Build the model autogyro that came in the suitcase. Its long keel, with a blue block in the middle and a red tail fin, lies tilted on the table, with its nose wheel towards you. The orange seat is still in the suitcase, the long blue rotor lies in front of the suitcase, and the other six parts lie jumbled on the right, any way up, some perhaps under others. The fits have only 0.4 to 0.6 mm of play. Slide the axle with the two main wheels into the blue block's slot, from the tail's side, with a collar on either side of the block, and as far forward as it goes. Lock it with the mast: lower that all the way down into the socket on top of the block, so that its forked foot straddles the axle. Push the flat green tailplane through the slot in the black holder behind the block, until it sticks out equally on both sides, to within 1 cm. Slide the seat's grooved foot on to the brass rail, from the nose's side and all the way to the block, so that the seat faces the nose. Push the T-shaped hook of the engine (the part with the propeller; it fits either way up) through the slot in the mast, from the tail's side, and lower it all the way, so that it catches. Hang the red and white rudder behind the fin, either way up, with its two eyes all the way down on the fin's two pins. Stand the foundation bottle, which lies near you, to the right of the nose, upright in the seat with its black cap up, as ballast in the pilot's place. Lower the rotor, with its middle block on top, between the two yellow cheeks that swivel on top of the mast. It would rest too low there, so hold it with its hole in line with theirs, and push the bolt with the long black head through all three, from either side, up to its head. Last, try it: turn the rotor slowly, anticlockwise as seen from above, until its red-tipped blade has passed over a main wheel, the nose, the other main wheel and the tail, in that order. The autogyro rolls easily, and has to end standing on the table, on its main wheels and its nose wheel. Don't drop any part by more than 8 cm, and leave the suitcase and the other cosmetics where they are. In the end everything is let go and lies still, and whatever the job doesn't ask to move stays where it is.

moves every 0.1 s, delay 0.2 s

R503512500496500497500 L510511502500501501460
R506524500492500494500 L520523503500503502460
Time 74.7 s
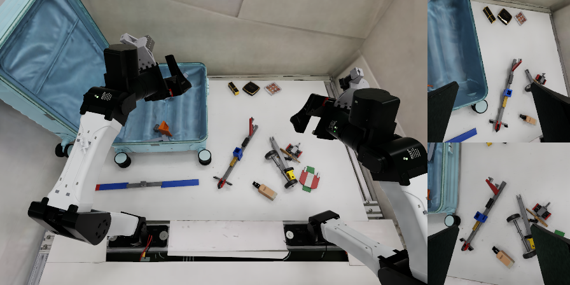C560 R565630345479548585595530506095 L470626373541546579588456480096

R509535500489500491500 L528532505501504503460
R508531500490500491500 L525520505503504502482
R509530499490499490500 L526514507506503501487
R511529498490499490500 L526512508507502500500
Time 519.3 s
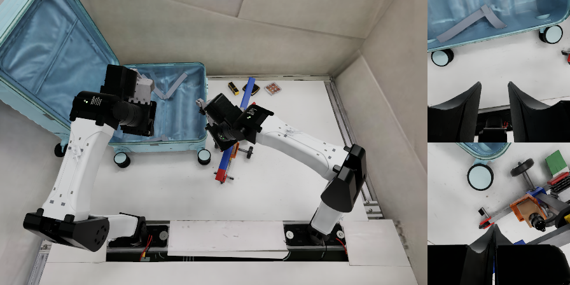C560 R502670347465585540577502563000 L446648347508586550598501482036

R498498500
R498498500
R498498500
R498498500
R499498500
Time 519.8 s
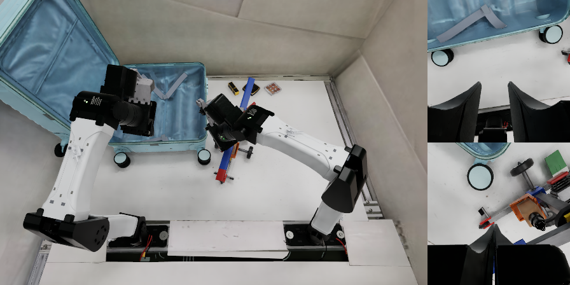C560 R502670347466585541577501563000 L446648347508586550598501482036

hold
hold
hold
hold
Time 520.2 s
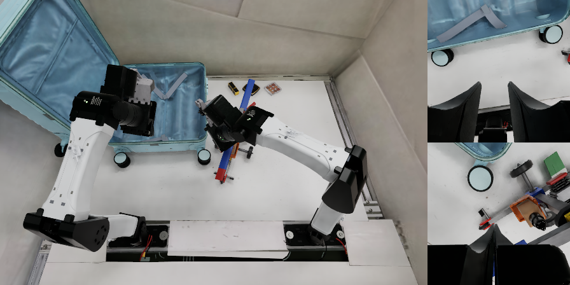C560 R502670347466584542578500563000 L446648347508586550598501482036

hold
R507500496
R515500492
R521500489
R524498489
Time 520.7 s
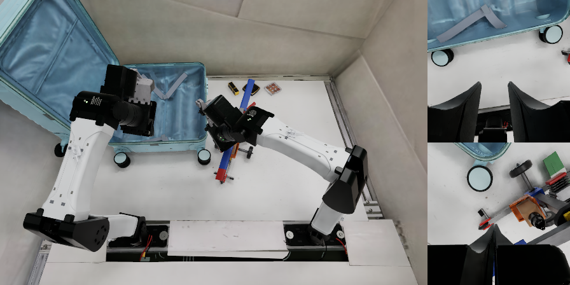C560 R503670346466584542578500563000 L446648347508586550598501482036

R523498493
R524500495
R525502498
R526502500
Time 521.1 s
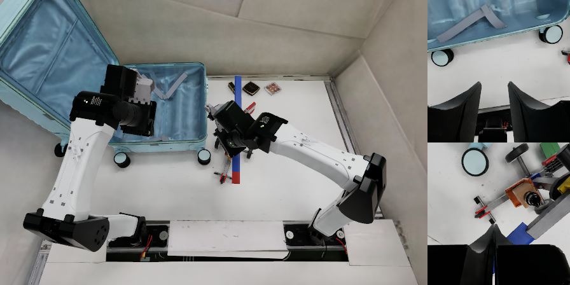C560 R510669341466583543578500563000 L446648347508586550598501482036

R526502502
R525502503
R524503505499497500500
R524503506499496500500
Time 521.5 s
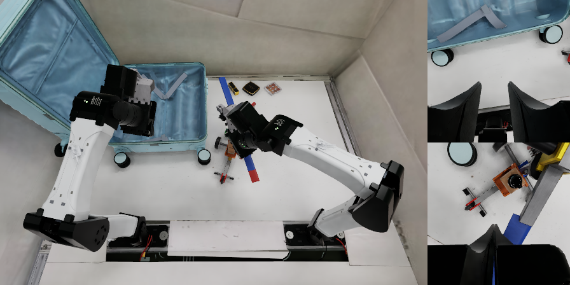C560 R518669341466583544579500561000 L446648347508586550598501482036

R523503508499496500500
R522503510498496500500
R520503512498496499500
R519504514498495499500
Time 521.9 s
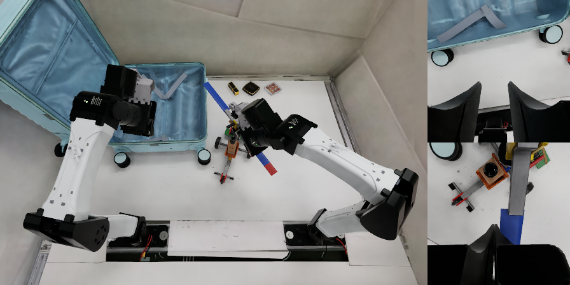C560 R527668343467583545580499560000 L446648347508586550598501482036

R518505514498495499500
R518505515498495500500
R516505517498495500500
R514505518498494500500
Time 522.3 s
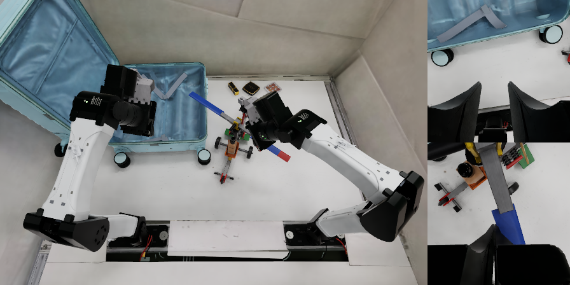C560 R534668349468583545581499559000 L446648347508586550598501482036

R510505521498494500500
R507505524498494500500
R504504528498495500500
R502502530499495501500
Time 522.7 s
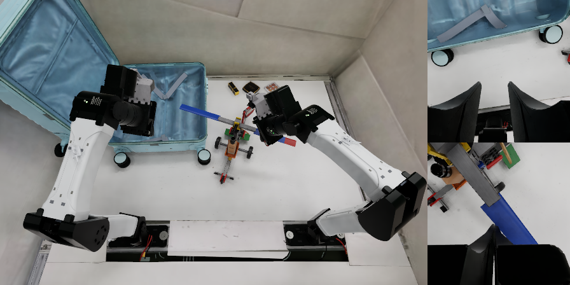C560 R540669354468583545580499560000 L446648347508586550598501482036

R499500530499495501500
R498501531499495501500
R495501531499495501500
R495503531498495501500
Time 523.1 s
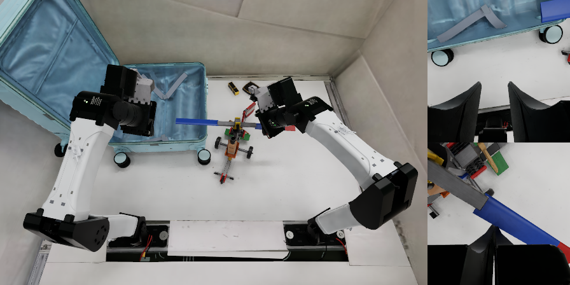C560 R541669362468584545580498560000 L446648347508586550598501482036

R493503530498496501500
R491503529498496502500
R488504527497496501500
R486505525497495501500
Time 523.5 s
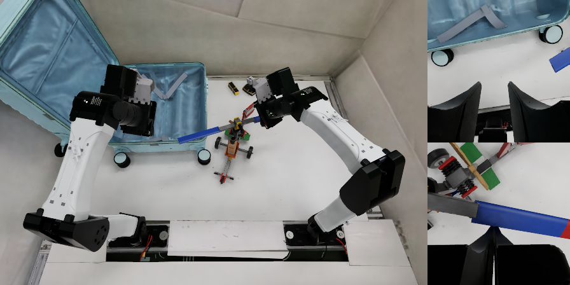C560 R540668371468583545580498560000 L446648347508586550598501482036

R485505524497496501500
R484507522496496501500
R483508520496497500500
R482508520496497500500
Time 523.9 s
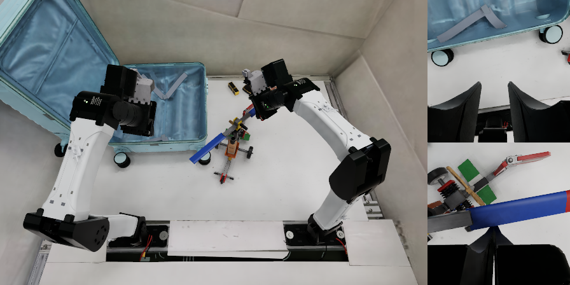C560 R536668379467582546579498561000 L446648347508586550598501482036

R479509517495497500500
R477509514495497500500
R474509511495497500500
R474510509495498500500
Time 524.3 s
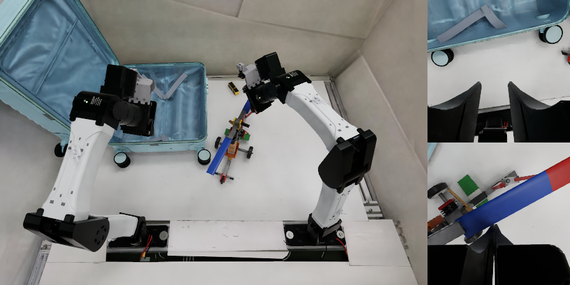C560 R531667385466582546578498562000 L446648347508586550598501482036

R474510507495499499500
R474511506495500499500
R486498504496500500500
R497484503497501500500
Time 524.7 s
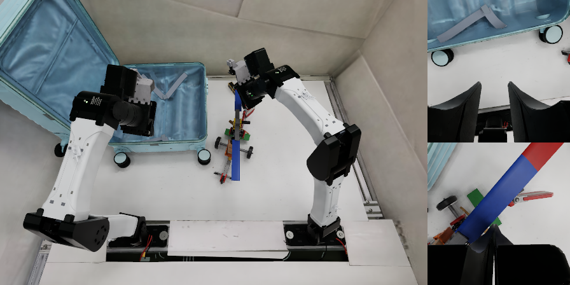C560 R524667388464582545577499563000 L446648347508586550598501482036

R507472500
R511466498498501501500
R511484495496501499500
R509505494493500498500
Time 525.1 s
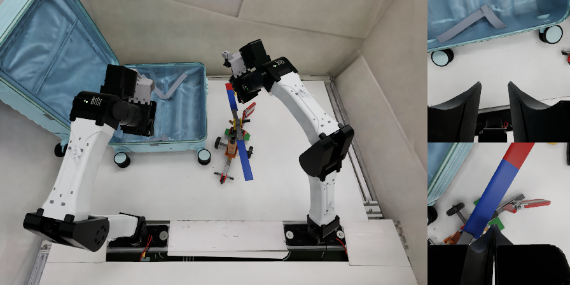C560 R520658390462579548577498564000 L446648347508586550598501482036

R508519496491500497500
R506520499492500497500
R505518501493500498500
R503516503494500498500
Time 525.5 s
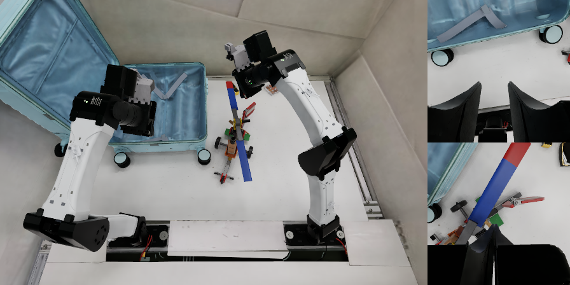C560 R522652388462579548577498563000 L446648347508586550598501482036

R503513503496500499500
R501506501
R499499498
R498498497
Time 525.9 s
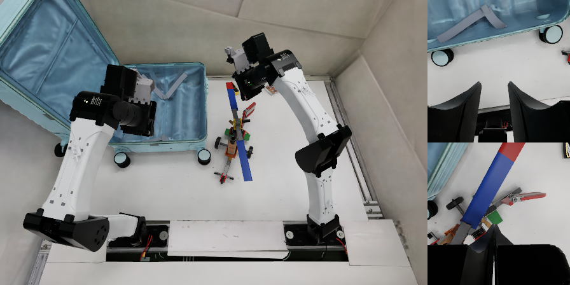C560 R523657389465582545578499562000 L446648347508586550598501482036

R498498498
R499498498
R499496499
R500496499
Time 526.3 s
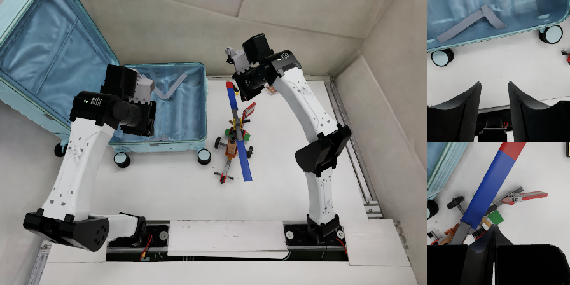C560 R523657389464583544578500563000 L446648347508586550598501482036

R500495500
R500495500
R500493501
R500494501
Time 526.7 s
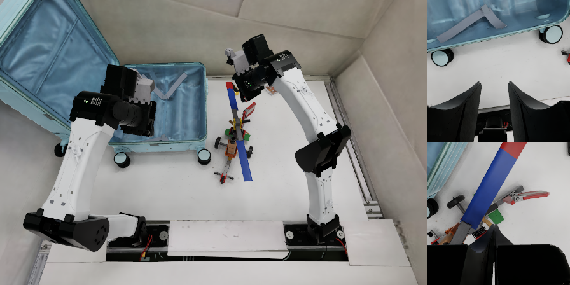C560 R523658388465583543578501563000 L446648347508586550598501482036

R500480485504500502540
R499467469506499503540
R502458454507500504540
R501452449510500506522
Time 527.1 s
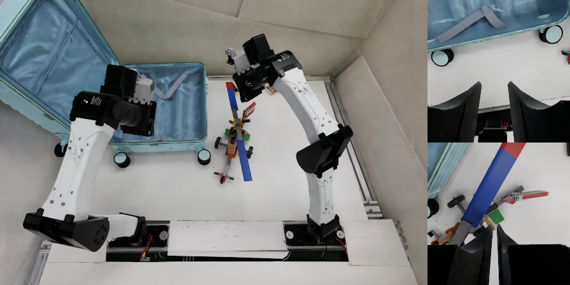C560 R524656385464583543578501563038 L446648347508586550598501482036

R502462452509501506519
R505477459507502505510
R505489470505503503500
R505496472504503503500
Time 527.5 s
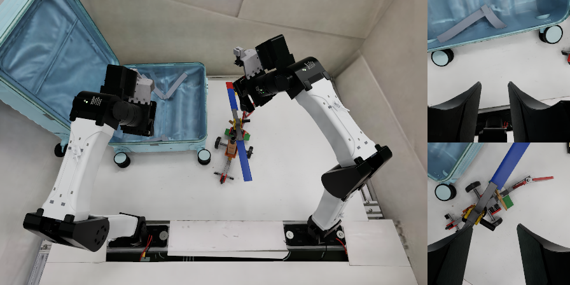C560 R526641369457576550576500565059 L446648347508586550598501482036

R505497472504503503500
R507497472504503503500
R504496482504503503500
R503498487503503502500
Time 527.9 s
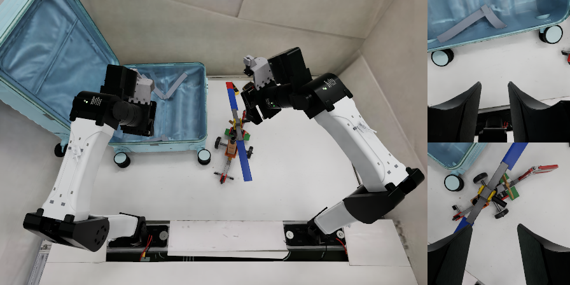C560 R530638355454571553576500566060 L446648347508586550598501482036

R501504491502503501500
R501510491500503500500
R501508492500503501500
R501505495501503501500
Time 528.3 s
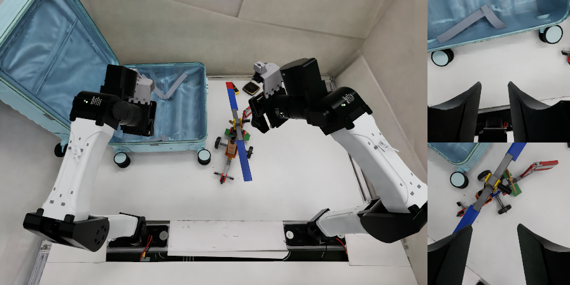C560 R532636349452568556576500565060 L446648347508586550598501482036

R500504497501503501500
R499505498
R498506498500502500500
R499506498
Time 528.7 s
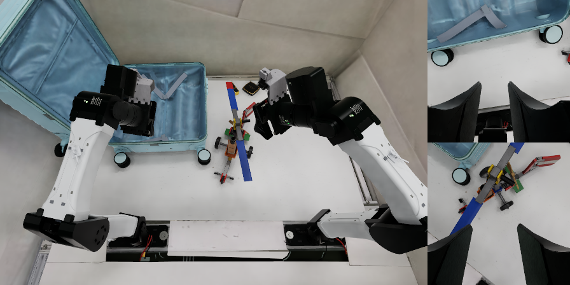C560 R534635345451566557576501565060 L446648347508586550598501482036

R499506499500502500500
R498505502
R496506504
R495507506
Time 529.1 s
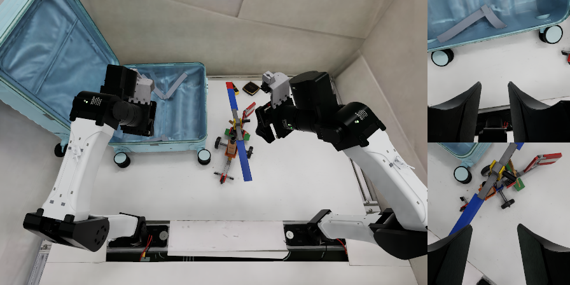C560 R535635343450565558576501565060 L446648347508586550598501482036

R495508507499502498500
R496507506499502498500
R497507506
R497505504
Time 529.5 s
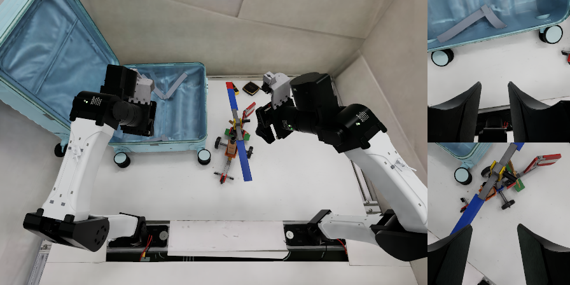C560 R534635343450564558576501565060 L446648347508586550598501482036

R499503502
hold
hold
hold
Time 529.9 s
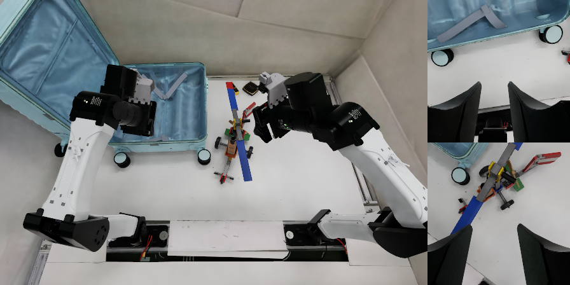C560 R534637344452566558577500563060 L446648347508586550598501482036

R503510509499496499486
R505522518498492497486
R508531526497489496490
R509536529496486496500
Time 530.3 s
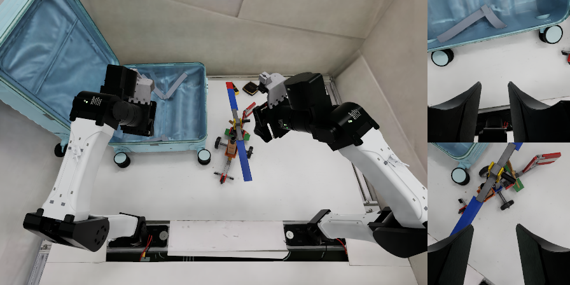C560 R534639346452566557577500564047 L446648347508586550598501482036

R507535527497482498500
R506531524499480500500
R508529523500479502500
R508529523501479504500
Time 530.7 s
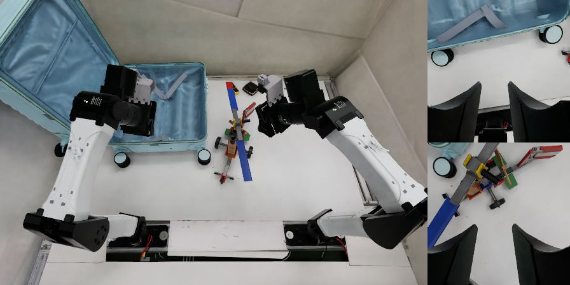C560 R539650354452572551573500568046 L446648347508586550598501482036

R508528521502479505500
R507530520503480507500
R504531519504479508500
R503529518505481509500
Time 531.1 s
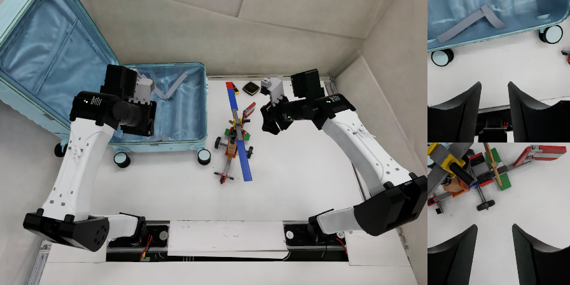C560 R544662363445572542563503578046 L446648347508586550598501482036

R500531517506481510500
R497533514507481511500
R495532513507482512500
R495534511508483512500
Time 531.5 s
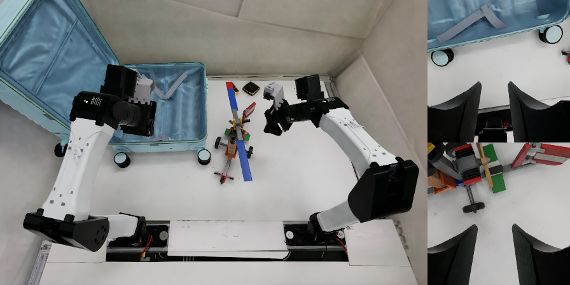C560 R547674369436568535552505585046 L446648347508586550598501482036

R495534509509483513500
R495532507509484513500
R493528505509485513500
R491522504509487512500
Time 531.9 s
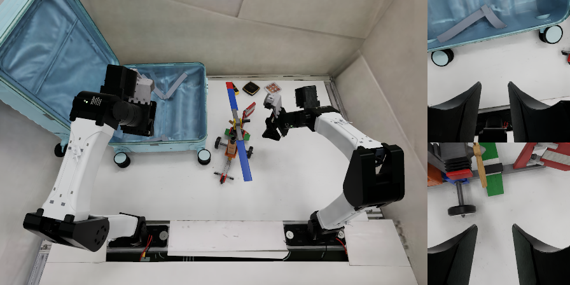C560 R548687371429563530543506590046 L446648347508586550598501482036

R490516502509489512500
R491511501507490510500
R491506501506492509500
R490504500504493508500
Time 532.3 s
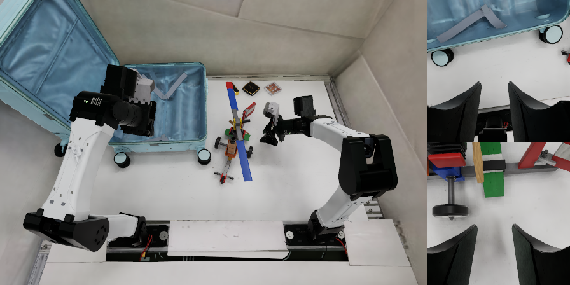C560 R546697372422556527535504593046 L446648347508586550598501482036

R490503497503494507500
R490504496502494506500
R491504496501495506500
R490504495500495506500
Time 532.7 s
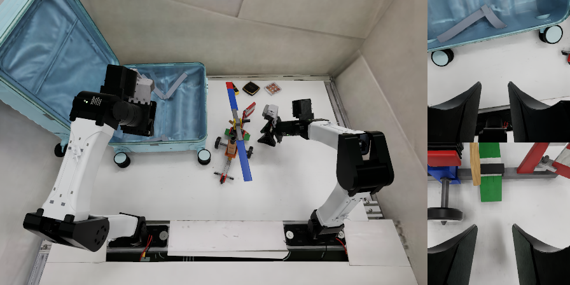C560 R545699374419552528533500595046 L446648347508586550598501482036

R489505493499495506500
R489503492498495505500
R491500491497495505500
R493499492497495505500
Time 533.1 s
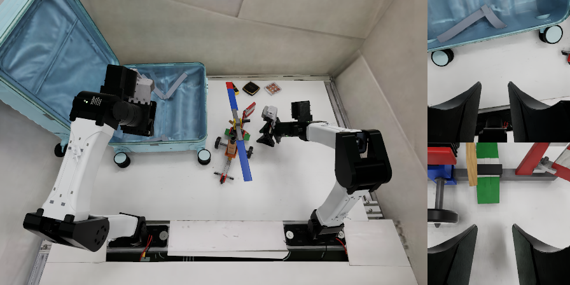C560 R544701375419551528532498595046 L446648347508586550598501482036

R494498492497496505500
R494498492497496505500
R494497492497496505500
R495498493498496504500
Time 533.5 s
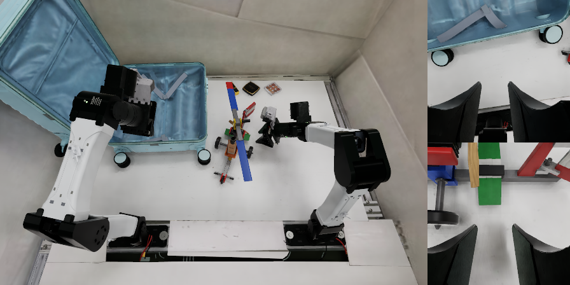C560 R543702375418550527531498595046 L446648347508586550598501482036

R497499494498498503500
R498500496
R500500497
R501501498
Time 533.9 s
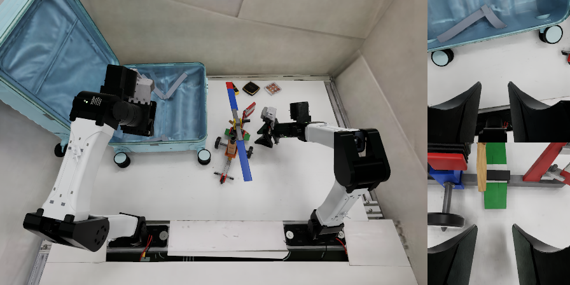C560 R542701374415547524528500596046 L446648347508586550598501482036

R501502498
R501501499
R501501499
hold
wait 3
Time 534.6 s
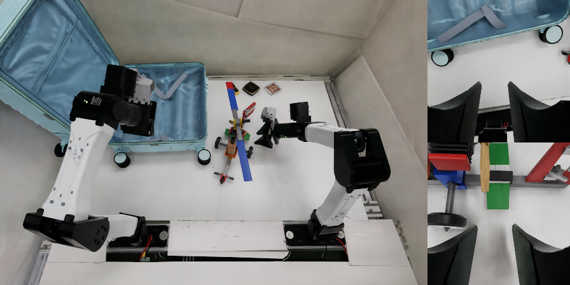C560 R542701373415547524528502596046 L446648347508586550598501482036

hold
R493504504
R487508507500500499500
R486509508
R486511510
R488506514
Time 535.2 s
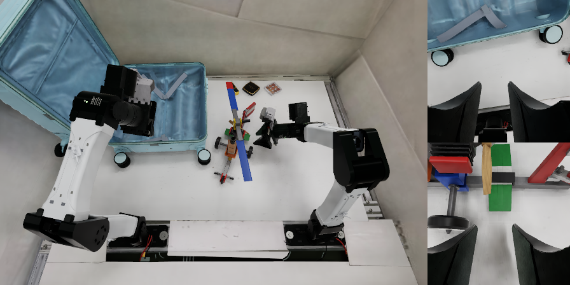C560 R539703372415548521527505596046 L446648347508586550598501482036

R489503516504501499500
R489501516504501499500
R490501516504501499500
R489499516504500499500
